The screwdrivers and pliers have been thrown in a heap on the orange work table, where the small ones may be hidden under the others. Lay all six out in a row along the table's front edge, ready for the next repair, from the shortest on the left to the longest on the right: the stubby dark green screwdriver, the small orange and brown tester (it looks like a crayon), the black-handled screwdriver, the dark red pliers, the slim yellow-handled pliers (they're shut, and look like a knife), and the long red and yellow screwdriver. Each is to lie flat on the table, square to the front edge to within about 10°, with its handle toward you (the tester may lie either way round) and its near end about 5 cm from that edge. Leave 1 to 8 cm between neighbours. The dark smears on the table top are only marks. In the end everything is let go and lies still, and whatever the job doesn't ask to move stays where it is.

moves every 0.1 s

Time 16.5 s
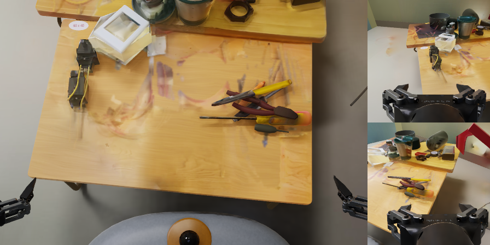C570 R584708305475559577595501530102e583667160 L423708304520557580597503474102e440675160

R496502508498500501500
R491504515496500502500
R481506533492499503500e589484538
R473510547488499505500e640453570
R465521550483495503500e649437612
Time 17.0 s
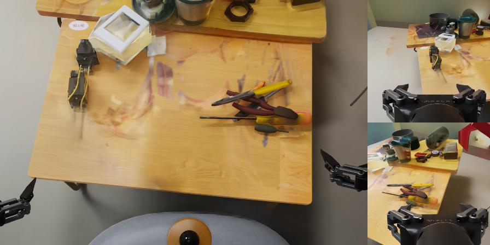C570 R577709319471564571595512528102e609663176 L423708304520557580597503474102e440675160

R463527554480495503500e616447638
R467526556481487494500e584445652
R476522556484478486500e554435655
R489515548489472482500e529425635
R498514545491466478500e513414629
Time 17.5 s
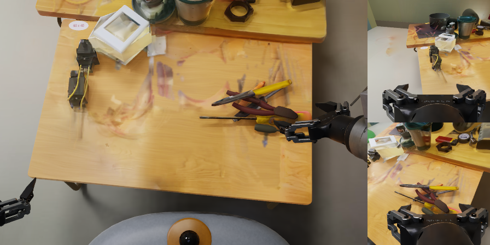C570 R556717336458576550587518545102e639647225 L423708304520557580597503474102e440675160

R510513544493459475500e503405625
R523514546495453471500e494408620
R536514547498447468460e488409613
R544513548501442466460e481412608
R549511547506438466460e477418598
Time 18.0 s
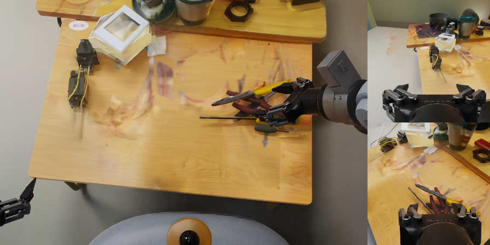C570 R543721344448580530561510579068e638638254 L423708304520557580597503474102e440675160

R552511545510437467461e473427586
R552510540508439471473e467440578
R544508533503447478485e462461568
R523507527498462490500e461486554
R502511519495472499500
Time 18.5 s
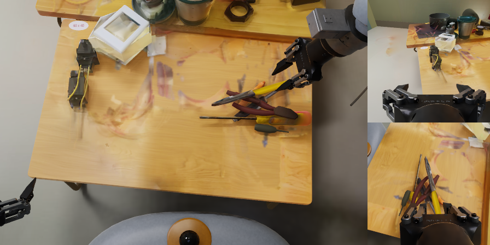C570 R553726355459591494479498598035e624623284 L423708304520557580597503474102e440675160

R499515510496481500500
R499514506498489500500
R500509501499495500500
R501504501
hold
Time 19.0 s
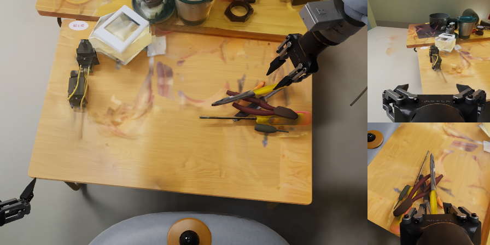C570 R552730358460590485465500594035e616626292 L423708304520557580597503474102e440675160

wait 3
R501505499
R500508499500499501500
R498510499
R497509499
R496509498
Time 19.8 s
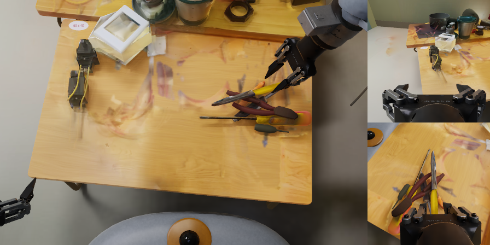C570 R551733357459590485464500593035e615627293 L423708304520557580597503474102e440675160

R497509499
R496509498
R496508499
R496509498
R497509499
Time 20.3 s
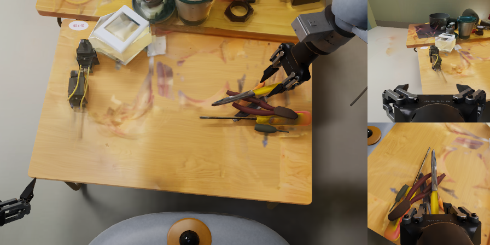C570 R549737356459590485464500593035e614629294 L423708304520557580597503474102e440675160

R498507499499500500490
R499504500500500500490
R499501500500500500468
R500499500500500500473
R500499499500500500484
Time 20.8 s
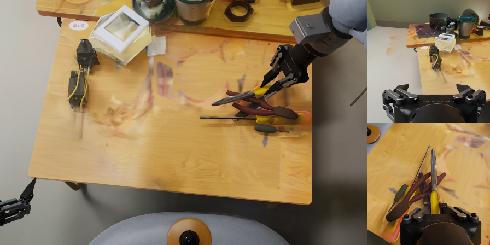C570 R549739356459590484464500593018e613630294 L423708304520557580597503474102e440675160

R500499499500500500484
R500499500500500500484
hold
R501492500
R501485500
R499470502
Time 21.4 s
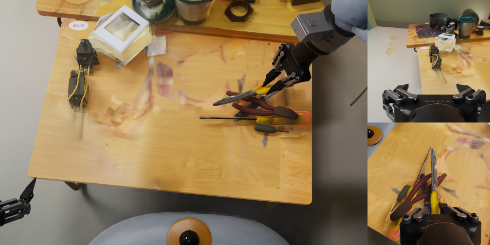C570 R550735355460590484464501593018e614628293 L423708304520557580597503474102e440675160

R498459502
R497463503
R497474503
R498487501
R498494501
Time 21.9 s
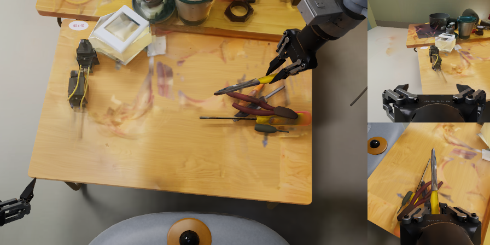C570 R549723356460590484464500593018e617622292 L423708304520557580597503474102e440675160

R499498500
hold
hold
R499499501
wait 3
R496500498499505498490
R492500496499509497490
R483501490500518494490
R478502486501526492490
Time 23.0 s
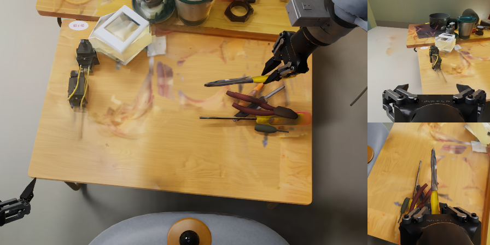C570 R545723355464593493487502599018e619621290 L423708304520557580597503474102e440675160

R472501479503527493490
R470501479505529494490
R469502477503530497490
R469503475501530499490
R479504481499535497490e468441524
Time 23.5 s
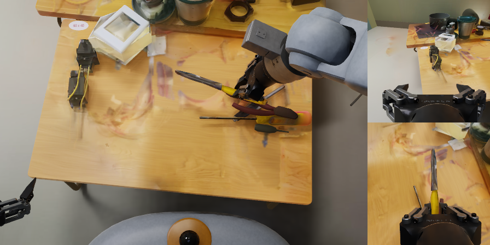C570 R529723348468594514537499593018e619614290 L423708304520557580597503474102e440675160

R480505477495541499490e475470519
R477506474491544499490e476490519
R474507471488545499490e473500522
R470507470488544497490e464503528
R468507470489543495490e457509531
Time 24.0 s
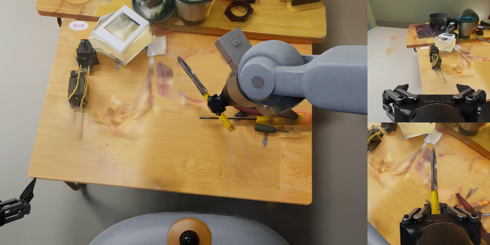C570 R518725340480596520587508549018e607609299 L423708304520557580597503474102e440675160

R468506471493540493490e452518531
R467505474498535492490
R468516479502530495490
R471526484505526497490e461555515
R486537488502515498490e481560504
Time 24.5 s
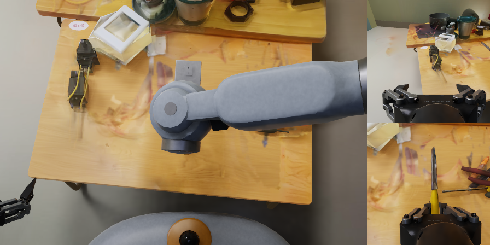C570 R504732331502596527600500492018e586623310 L423708304520557580597503474102e440675160

R490544488498504501490
R499531497
R500517498e500519497
R500507501e502515496
R500505498
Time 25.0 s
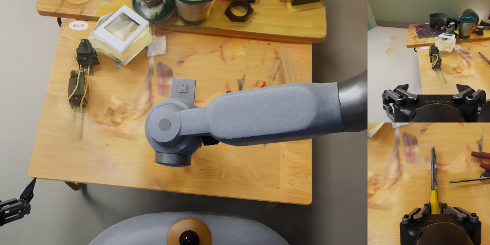C570 R503742329502597525600500490018e584636309 L423708304520557580597503474102e440675160

R501503501501501500514
R501502501501501500512
R501501500500500500510
hold
hold
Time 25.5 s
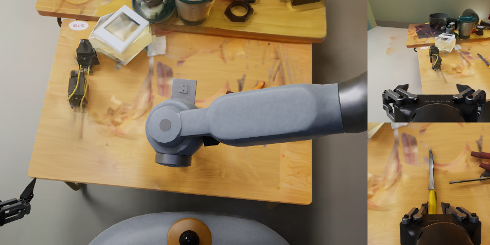C570 R503743330502597526599501489028e584636309 L423708304520557580597503474102e440675160

hold
R500495498
R500489496
R504474494500497499500
R507462493499495499500
R524466501498483501509e543478486
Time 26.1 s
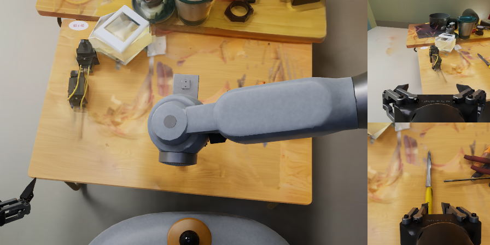C570 R506732327501597524600500498030e590630307 L423708304520557580597503474102e440675160

R541475509498472503509e565477472
R555485513498471504506
R554488513500469504500
R559491514502469500500
R560491513502469496500
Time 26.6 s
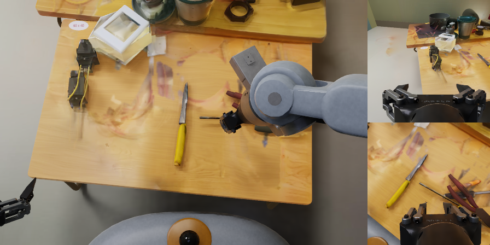C570 R530726333483597518583504555036e618617289 L423708304520557580597503474102e440675160

R558492513500470492500
R566490519500469486500
R566494521500469485500e473433502
R559499520499471488500e478460502
R537506512498480493500
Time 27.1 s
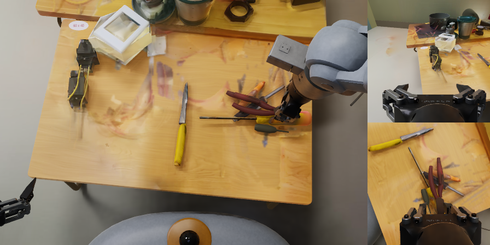C570 R556724339491599508541496591036e611588289 L423708304520557580597503474102e440675160

R521510509499489496500
R507507504500495499500
R503503501e491494504
Re492493503
R502500501
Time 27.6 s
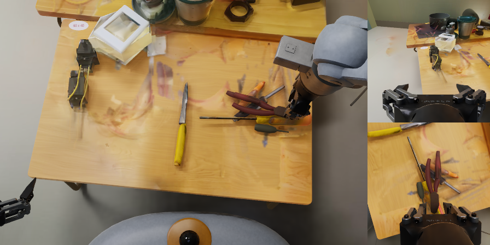C570 R559727340493599507535496594036e608585291 L423708304520557580597503474102e440675160

hold
hold
hold
R500504501
R499507501
R499510500e482494510
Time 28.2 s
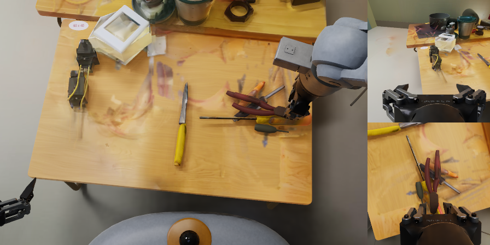C570 R558728340492599507535496594036e606586292 L423708304520557580597503474102e440675160

R499510500e478492511
R504509501
R503509502
R500510501e486500508
R500510500e483498509
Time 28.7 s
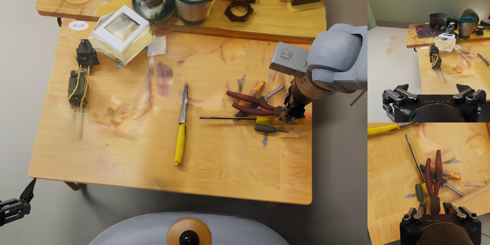C570 R558733341492599507535496594036e599584296 L423708304520557580597503474102e440675160

R503507500500500499491
R503504500500500499491
R501501500500500499472
R500500501500500500476e489494503
R500500500500500500486e490494503
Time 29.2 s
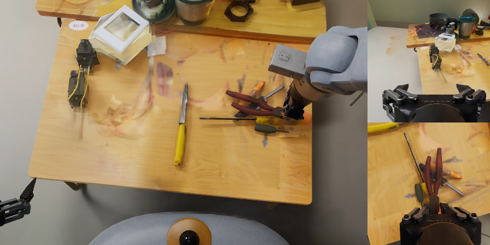C570 R558734341493599508535496594021e596583298 L423708304520557580597503474102e440675160

R502500500500500499486
R501500500500500500486
hold
R500495500
R500490500
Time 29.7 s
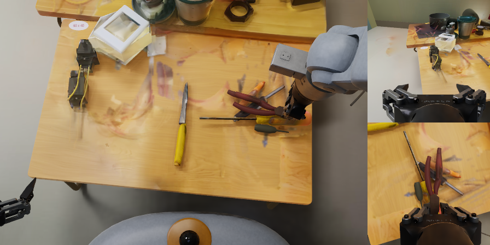C570 R559733341493599508534495594022e595582297 L423708304520557580597503474102e440675160

R499479500
R499471500
R499475501e493478490
R499482502e490482494
R500492500
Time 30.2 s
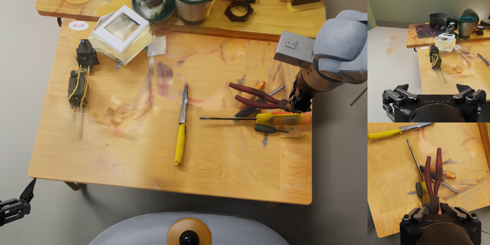C570 R559723341493599508534495594022e594574293 L423708304520557580597503474102e440675160

R499497500
R498499499
R498499500
R498499500
R498500500
hold
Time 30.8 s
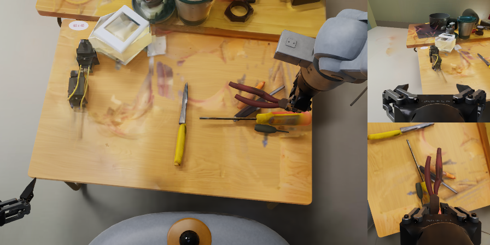C570 R559723341493599508534495594022e593573293 L423708304520557580597503474102e440675160

hold
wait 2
R493500501499495500490
R487500501499490500490
R472501506502479502490
R460502506504470504490
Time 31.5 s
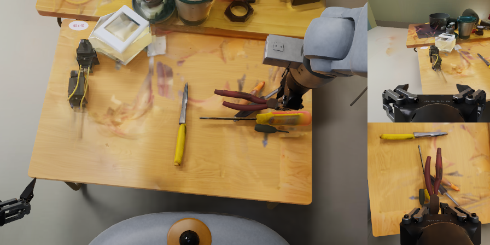C570 R550723342489599507512495599022e589574296 L423708304520557580597503474102e440675160

R454503506508467506490
R453503506512467506490e498509507
R453504503513467504490e496510508
R448504501513466502490
R449504502508465498490
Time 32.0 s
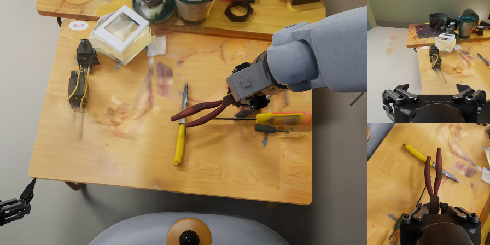C570 R526725345477596516452474584022e581577301 L423708304520557580597503474102e440675160

R450503502503465494490e473514515
R454502509498466493490e478523517
R451501508492468495490
R453501511489469496490
R455501512488469498490e473551521
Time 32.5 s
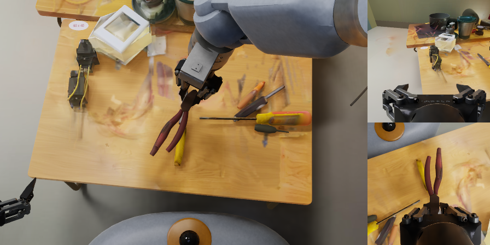C570 R504726345485598489409490539022e564589309 L423708304520557580597503474102e440675160

R458512514491471502490e483566521
R454523511492474507490
R471536505495485504490
R487542505499496501490e496556505
R499530502e511543502
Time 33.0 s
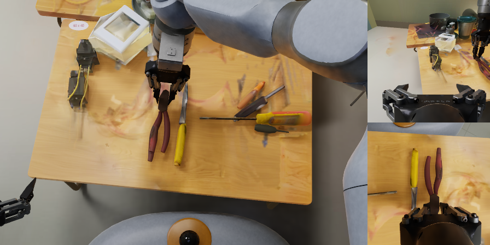C570 R492739348488596476401490509021e556616315 L423708304520557580597503474102e440675160

R495516498499502503490
R497506501
R500503502
R501503502500501500514e511519499
R501503502500501500512e514522499
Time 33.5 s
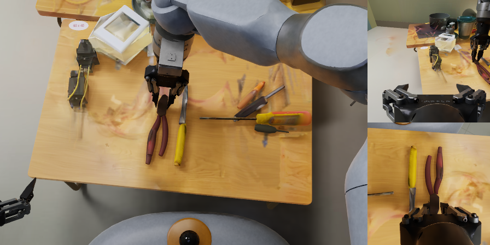C570 R491742348486596476401488510026e559623315 L423708304520557580597503474102e440675160

R498502501499502501509
hold
hold
hold
R501494502
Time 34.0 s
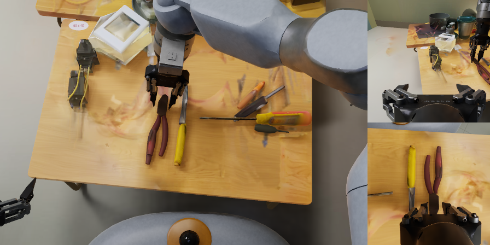C570 R491742348486596475401488511031e562625315 L423708304520557580597503474102e440675160

R502488503
R509473507500503500500e521496499
R516462510500505499500e531493498
R531469507503518501516
R545481500506528501516
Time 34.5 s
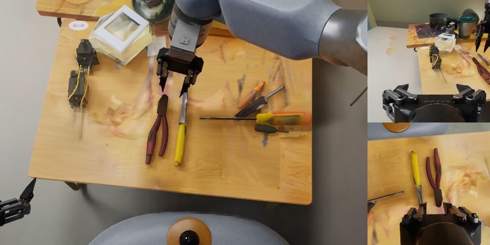C570 R500730352482597481405488530040e577621312 L423708304520557580597503474102e440675160

R557492493509530501511
R553495491512530502500e582495465
R554496486508530503500e576505458
R553496485504532505500
R555497487493532502500
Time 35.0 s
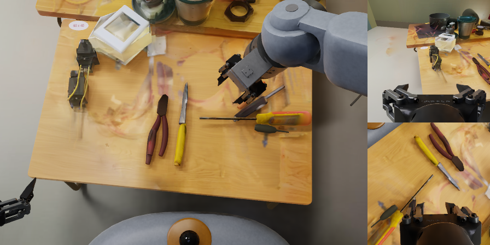C570 R530728348476597506439480576047e613619295 L423708304520557580597503474102e440675160

R555497487482530501500
R553496497477528499500e514511487
R554499500474527497500e503513496
R546503499475527497500
R544508498477527495500
